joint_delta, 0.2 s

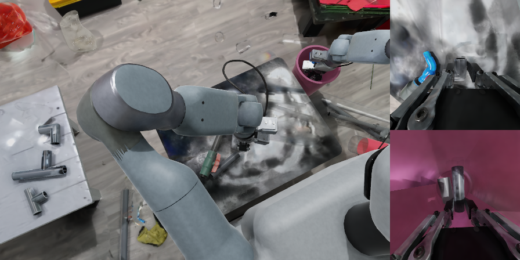R joints 17 43 -122 52 67 -5 -28, 452 -540 87, 11 -1 -99, 82 -56 10, 25. L joints 130 80 -76 -116 -64 30 23, 266 -33 313, -9 -14 -99, -84 54 0, 27. Camera 132 226 1215, 28 -13 -95, -44 -90 0

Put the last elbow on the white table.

R495502501495502502500490 L500501500500500500500489
